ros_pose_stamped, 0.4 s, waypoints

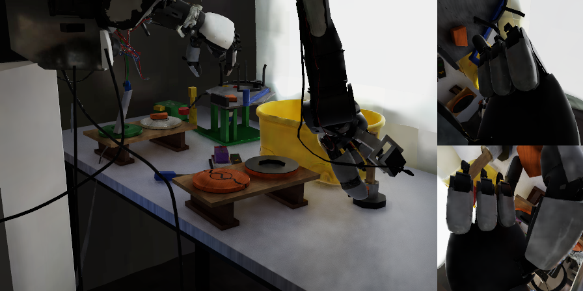R 352 -357 74, 2 -4 -100, -79 -62 1, 30, tips 34 102 74, 35 47 79, 22 77 10, 38 76 -3, 52 74 -17. L 447 196 207, 0 0 -100, 84 -54 0, 57, tips 31 -109 76, 32 -26 80, 21 -71 12, 36 -70 -1, 51 -70 -13. Camera -400 -886 438, 60 74 -30, 78 -63 0
right_pose: {position: {x: 0.3524, y: -0.3570, z: 0.0744}, orientation: {x: 0.898, y: -0.439, z: 0.018, w: 0.013}}
right_gripper: {position: 0.0297}
right_thumb: {thumb_x: 0.0336, thumb_y: 0.1017, thumb_z: 0.0745}
right_index: {index_x: 0.0354, index_y: 0.0466, index_z: 0.0794}
right_middle: {middle_x: 0.0223, middle_y: 0.0773, middle_z: 0.0097}
right_ring: {ring_x: 0.0383, ring_y: 0.0758, ring_z: -0.0031}
right_little: {little_x: 0.0518, little_y: 0.0740, little_z: -0.0174}
left_pose: {position: {x: 0.4473, y: 0.1956, z: 0.2068}, orientation: {x: -0.877, y: -0.480, z: 0.000, w: 0.001}}
left_gripper: {position: 0.0568}
left_thumb: {thumb_x: 0.0308, thumb_y: -0.1088, thumb_z: 0.0761}
left_index: {index_x: 0.0317, index_y: -0.0265, index_z: 0.0795}
left_middle: {middle_x: 0.0213, middle_y: -0.0709, middle_z: 0.0117}
left_ring: {ring_x: 0.0355, ring_y: -0.0699, ring_z: -0.0006}
left_little: {little_x: 0.0512, little_y: -0.0696, little_z: -0.0127}

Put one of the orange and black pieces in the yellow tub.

right_pose: {position: {x: 0.4190, y: -0.2577, z: 0.1830}, orientation: {x: 0.895, y: -0.443, z: 0.051, w: -0.004}}
right_gripper: {position: 0.0000}
left_pose: {position: {x: 0.4471, y: 0.1959, z: 0.2066}, orientation: {x: -0.877, y: -0.481, z: -0.001, w: 0.002}}
left_gripper: {position: 0.0549}
left_thumb: {thumb_x: 0.0308, thumb_y: -0.1089, thumb_z: 0.0761}
left_index: {index_x: 0.0317, index_y: -0.0264, index_z: 0.0796}
